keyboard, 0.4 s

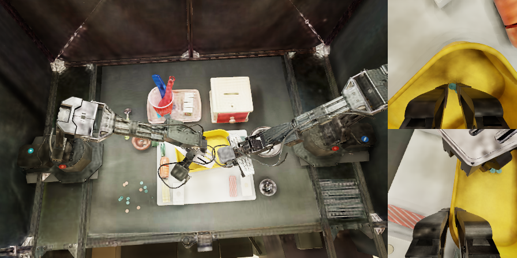R 105 925 220, -53 83 -16, -32 -2 95, 5. L 1 946 251, -3 100 1, -84 -3 54, 10. Camera 976, -1 93 36, 100 1 0

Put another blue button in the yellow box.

R> x5 L> z15
